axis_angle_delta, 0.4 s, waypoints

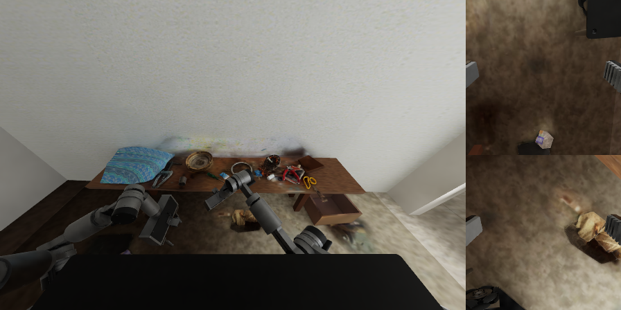R 530 96 95, 32 28 -90, 64 -76 0, 92. L 371 263 109, -1 -13 -99, -100 7 0, 92. Base. Camera 139 1 753, 77 0 -64, 0 -100 0

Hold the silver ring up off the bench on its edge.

right position: 0.0 0.0 0.0; rotation: 0.29 0.01 0.96 0.1
left position: 0.0 0.0 0.0
base: 1.8 -0.8 0.0
